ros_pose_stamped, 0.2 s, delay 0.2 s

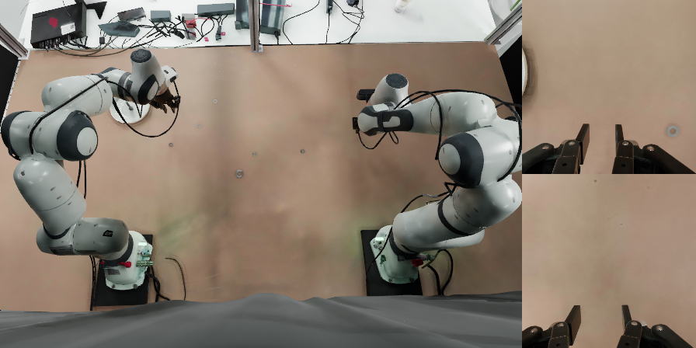R 463 -445 96, -1 0 -100, 0 -100 0, 48. L 585 391 90, 0 0 -100, 2 -100 0, 31. Camera -143 -3 1309, 33 0 -95, -2 -100 -1
right_pose: {position: {x: 0.4625, y: -0.4452, z: 0.0957}, orientation: {x: 1.000, y: 0.002, z: -0.003, w: 0.001}}
right_gripper: {position: 0.0483}
left_pose: {position: {x: 0.5851, y: 0.3908, z: 0.0902}, orientation: {x: -1.000, y: -0.008, z: 0.002, w: 0.002}}
left_gripper: {position: 0.0310}

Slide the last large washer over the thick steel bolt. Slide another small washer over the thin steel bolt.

right_pose: {position: {x: 0.4427, y: -0.3887, z: 0.0979}, orientation: {x: 1.000, y: 0.002, z: 0.000, w: 0.002}}
right_gripper: {position: 0.0480}
left_pose: {position: {x: 0.5819, y: 0.3709, z: 0.0807}, orientation: {x: -1.000, y: -0.008, z: 0.004, w: 0.002}}
